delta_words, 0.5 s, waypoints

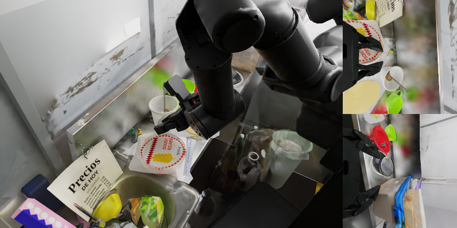R 423 624 1022, -74 25 63, 65 2 76, 95. L -37 621 601, -56 71 43, 61 1 79, 37. Camera 740, 0 68 73, 100 0 0

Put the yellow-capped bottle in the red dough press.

L left 31 down 10 near 8 ccw 1 open 1
